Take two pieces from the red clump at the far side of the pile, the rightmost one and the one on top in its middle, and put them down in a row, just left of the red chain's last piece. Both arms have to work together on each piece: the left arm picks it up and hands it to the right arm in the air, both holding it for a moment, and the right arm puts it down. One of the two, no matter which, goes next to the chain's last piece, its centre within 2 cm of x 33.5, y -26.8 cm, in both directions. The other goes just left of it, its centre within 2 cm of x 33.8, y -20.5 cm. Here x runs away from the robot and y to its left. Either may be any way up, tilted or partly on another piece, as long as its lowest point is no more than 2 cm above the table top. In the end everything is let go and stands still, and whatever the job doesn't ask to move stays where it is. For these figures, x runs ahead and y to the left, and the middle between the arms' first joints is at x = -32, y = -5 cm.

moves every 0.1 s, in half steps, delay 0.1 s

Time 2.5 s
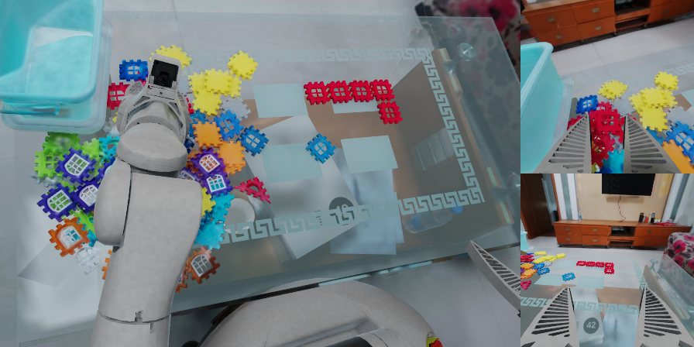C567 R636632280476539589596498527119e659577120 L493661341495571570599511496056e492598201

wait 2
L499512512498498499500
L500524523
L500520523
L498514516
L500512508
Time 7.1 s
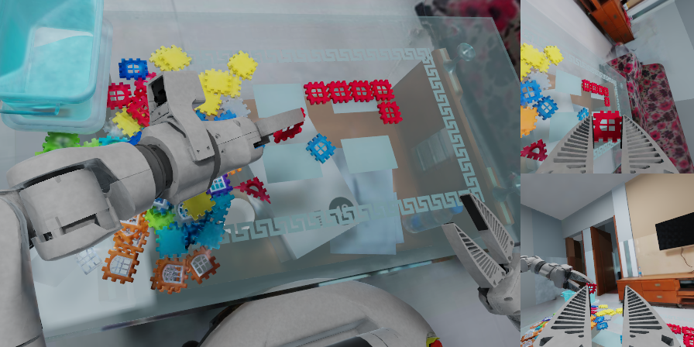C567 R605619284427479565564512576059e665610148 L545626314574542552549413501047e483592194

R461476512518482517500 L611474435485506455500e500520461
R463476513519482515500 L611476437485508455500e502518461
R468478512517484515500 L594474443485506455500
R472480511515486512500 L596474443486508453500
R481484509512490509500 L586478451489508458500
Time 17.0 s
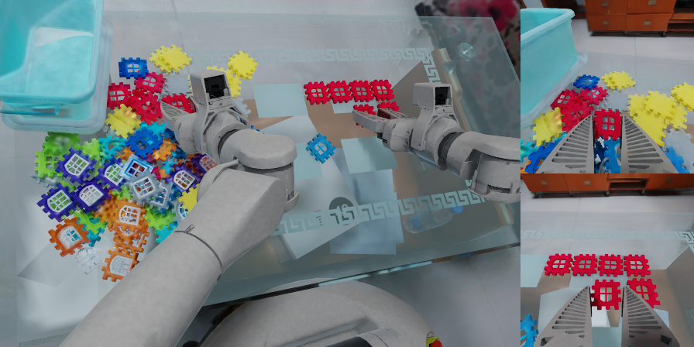C567 R604673352485577562598501522055e653618231 L502670340466572560590507543045e491566225

hold
hold
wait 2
R501488498 L502488499
R501476496 L504478495
R502470492507494504500 L503470497501502490500
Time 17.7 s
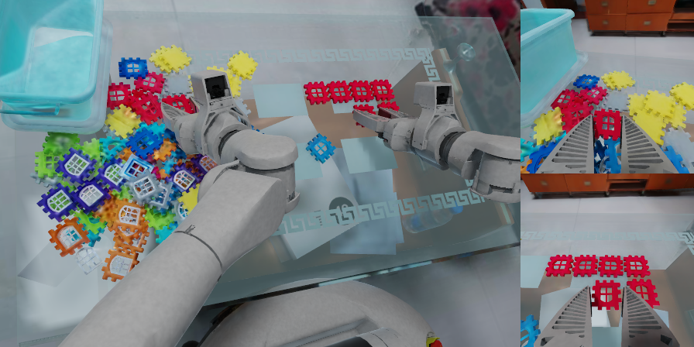C567 R604670352485577562598501521055e656618229 L503669339466572560590508542046e489565223

R499468487512490509500 L502466499502502478500
R514460473519488515500 L508450492504504464500
R519446462524486519500 L519440484504506455500
R522446444526484519500 L525434476504506454500
R520446435526482519500 L535436470505508452500
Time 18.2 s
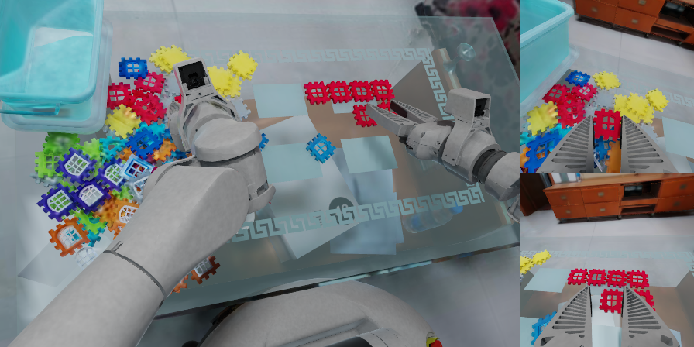C567 R604656347468562572594511533055e670619218 L508659337491578562590480538046e479559214

R516448426524482519500 L545438463505508452500
R514450419524482519500 L551440458503506451500
R512452412524482519500 L565442451501508451500
R511456408524482519500 L570442449502508453500
R507456407523482521500 L579444447501508451500
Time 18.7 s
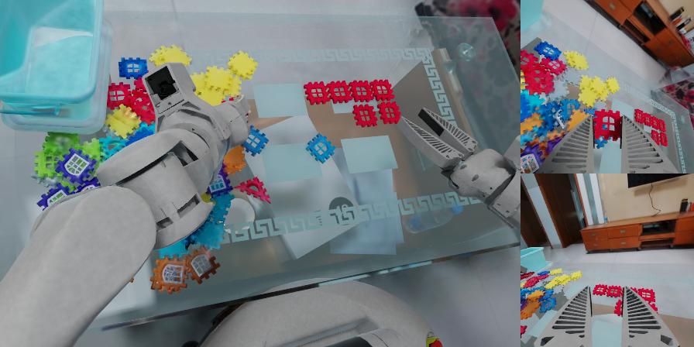C567 R606636330446534577584517551055e691614190 L525643326531571563573440531046e470553198

R504456408523484521500 L584448444501510451500
R503456412525484521500 L588448443501510451500
R504456416525484523500 L593450440499510450500
R503460422525484523500 L595452441499512450500e498530479
R498462425525484521500 L597456440502512449500e502540486
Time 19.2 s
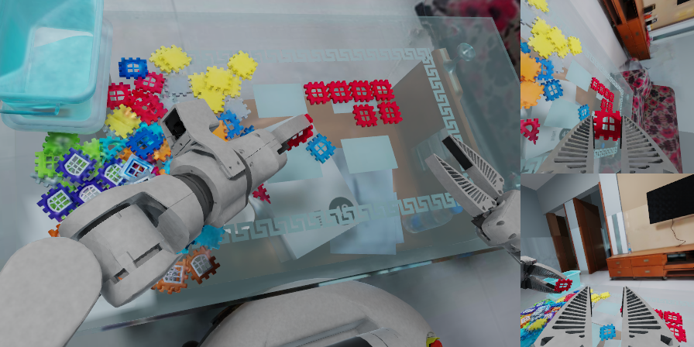C567 R605620306428499570568519571055e692608167 L551626312568543559537410524045e468555190

R490468431525484521500 L599476434498512448500
R484472438525484521500 L598470438495512449500
R477476448527484522500 L596466445498514448500
R470480457529484522500 L593470447498514448500
R472486474526488519500 L579482453498512456500
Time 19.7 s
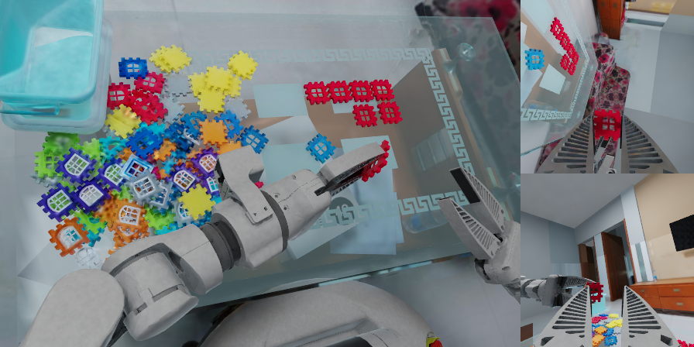C567 R600614290421472555553514583055e684613164 L573617298585510551497403523045e470565191

R473490484522492516500 L566486462500512463500e530570521
R479496492515494512500 L549490474499510473500e529558516
R484498500510494509500 L537498479498506479500
R489500501507496506500 L517496490501502490500
R498500501e484506506 L507498498
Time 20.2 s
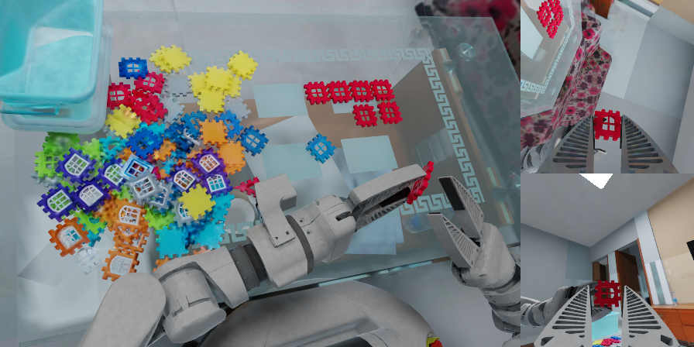C567 R594612286422455544546507589055e672621172 L586615291588487545474407525045e476579196

hold
hold
hold
hold
hold
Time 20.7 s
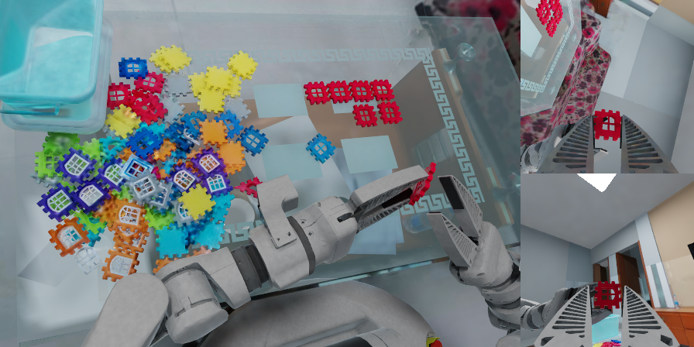C567 R594612286422454543545506589055e670621174 L586614291588487545473407525045e476579196

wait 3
R488500507
R475498516499500502500
R472494519
R474494518501502504500
R482496512
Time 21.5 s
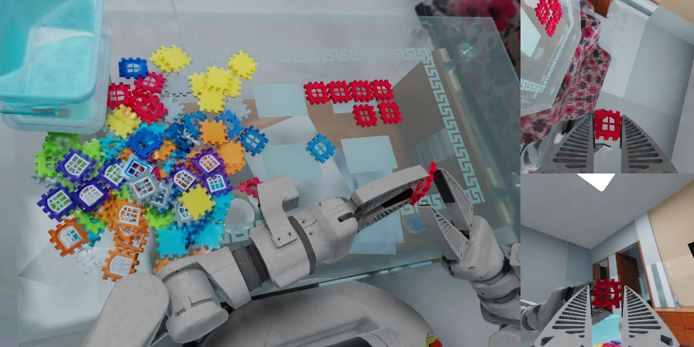C567 R589612289423453543545507589055e668623176 L586614291588486545473407525045e476579196

R490494508
R495494503502500501495
R496496501502500501495
R498498499500500500495
R498498499500500500495
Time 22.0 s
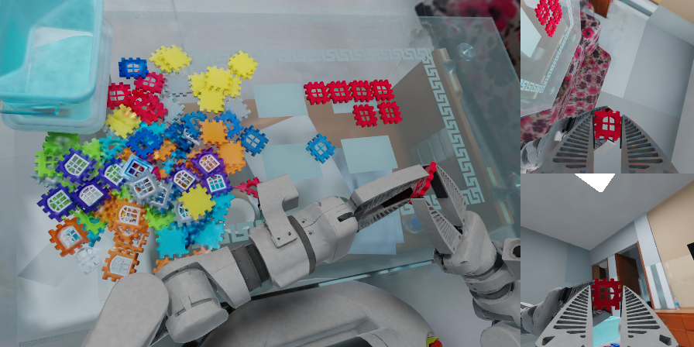C567 R588612291423453543546507589050e666623177 L586614291588486545473407525045e476579196

R498498499500500500495
R499498498500500500495
R499498498500500500508
hold
hold
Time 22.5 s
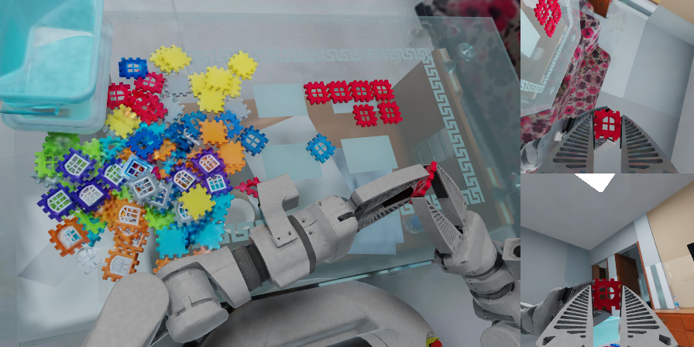C567 R588611291423453544546507589049e666623177 L586614291588486545473407524045e476579196

hold
L501502498498502499514
L501502498498502499512
L500500500500500500506
hold
hold
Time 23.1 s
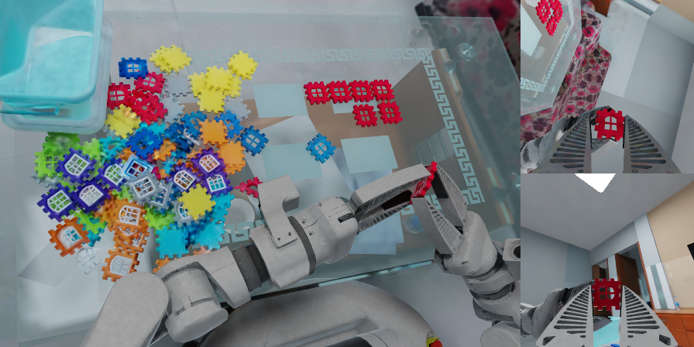C567 R587611290423453543546507589049e666623177 L586614291589487544473407525055e476579196

hold
R515500504 L489500501
R531498508499502498500 L479502501
R545502527481512485500 L465506499
R550508538466522474500 L454510500
R533528540461522469500 L452510501
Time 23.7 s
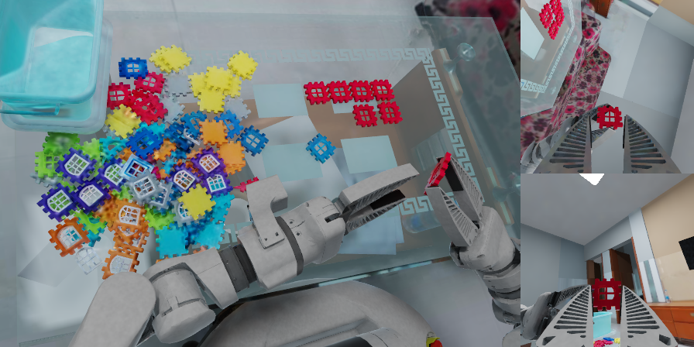C567 R595610295424462552552511585049e673620173 L581616291588486545473407525055e476579196

R516540548459520468500 L452508499
R504548561461520469500 L459506499
R496554569461520467500 L465504501
R487560577461520467500 L473502501
R479560585463520469500 L482502499
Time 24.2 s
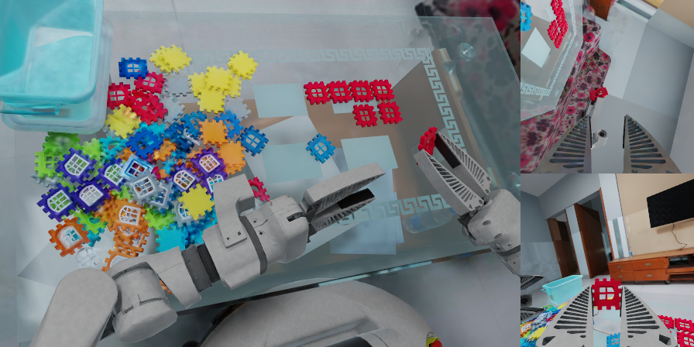C567 R598622312433506574573520565049e687613171 L571618291588487545473407525055e476578196

R473562590465520470500e454552624 L492500500
R472560594467522468500e418556648
R468560593467522470500
R470560593469522471500
R470562587469522471500
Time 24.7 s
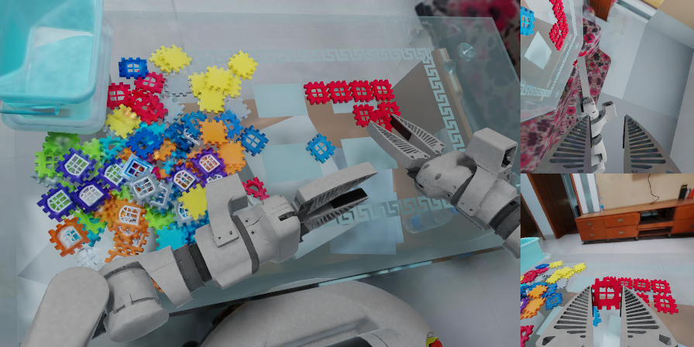C567 R593648335460554575591513539049e667622204 L569618291588487545473407525055e476578196

R465566575466522472500
R466558555469518477500
R465548536474514482500
R473538522486508490500
R480528513495502496500
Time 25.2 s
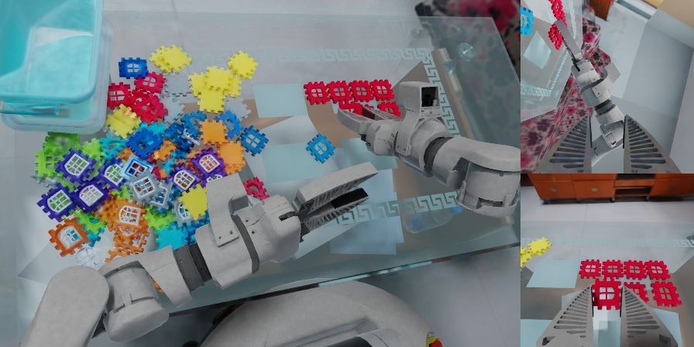C567 R588666347485576563597501523049e638619227 L569618291589486544473407525055e476578196

R495522509
R498516508
R500514506
R501514504
R501512502
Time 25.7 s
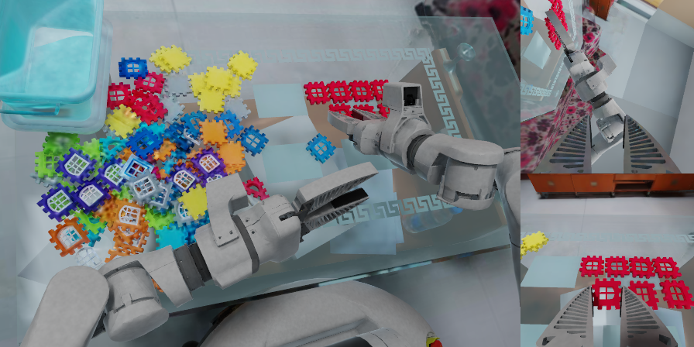C567 R587671348485577562597501522049e637618228 L569618291589486544473407525055e476578196

R500510500
R500506500
R500506500
R500504500500500500514
hold
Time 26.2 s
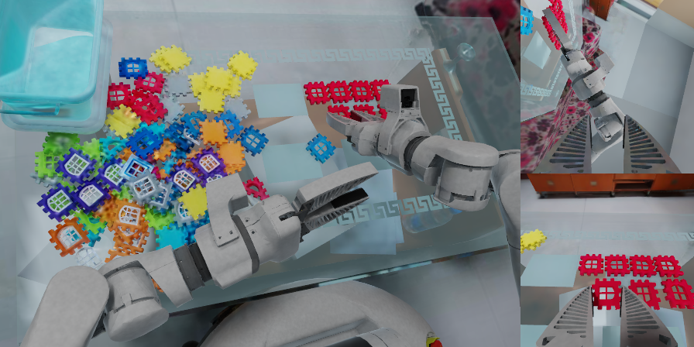C567 R588672348485577562597501522052e637618228 L569618291589486544473407525055e476578196

R500502500500500500496
R500502500500500500495
hold
hold
hold
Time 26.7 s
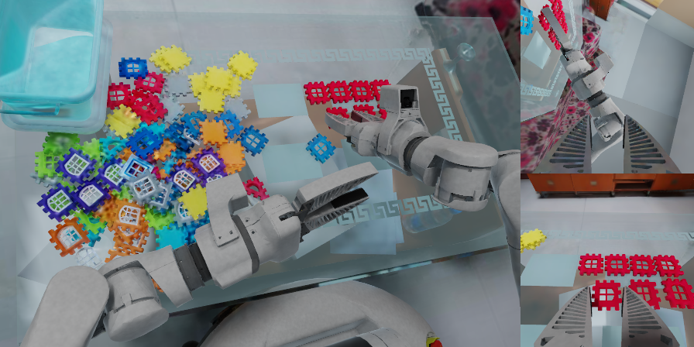C567 R588672348485577562597501522055e638619227 L569618291589486544473407525055e476578196

hold
R501488498
R502476494
R508448463515500504500
R515424431529498508500
R525450409527500507500
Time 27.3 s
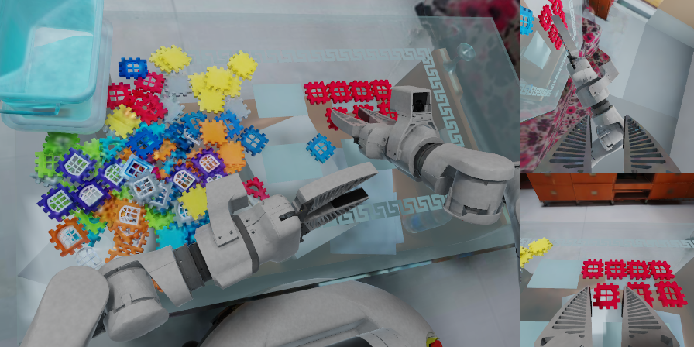C567 R589661342483569571597501523055e641622219 L569618291589486544473407525055e476578196

R528478404524500504500e567530361
R517498438512500501500e535514410
R502510469
hold
hold
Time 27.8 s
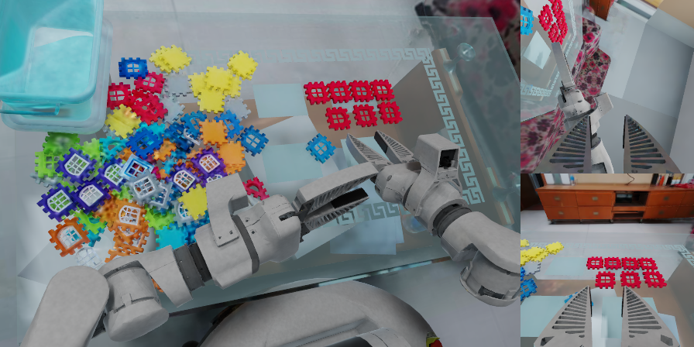C567 R592659330482561577597500523055e651627201 L569618291589486544473407525055e476578196

hold
hold
hold
hold
hold
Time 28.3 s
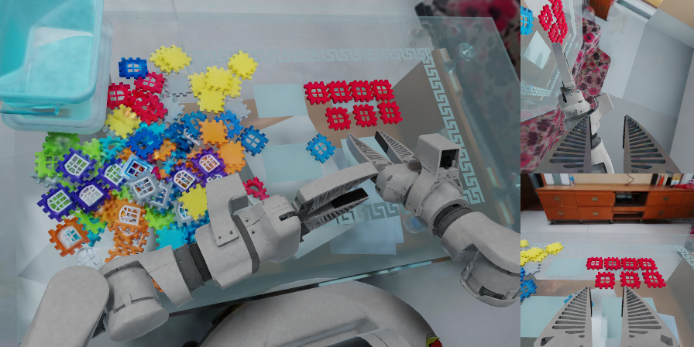C567 R592658330482561577597500522055e651627201 L569618291589486544473407525055e476578196

hold
hold
hold
hold
hold
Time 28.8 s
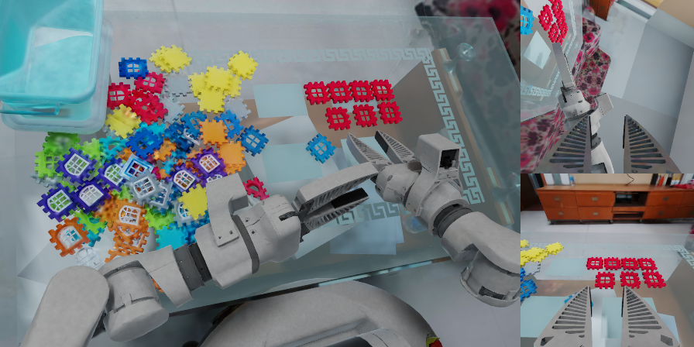C567 R592658330482561577597500522055e651627201 L569618291589486544473407525055e476578196

hold
hold
hold
hold
hold
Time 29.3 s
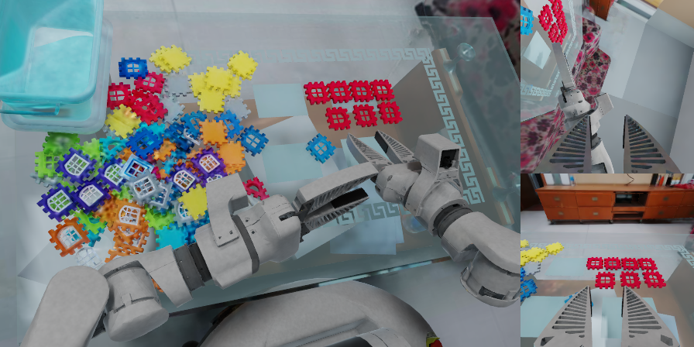C567 R592658330482561577597500522055e651627201 L569618291589486544473407525055e476578196

done
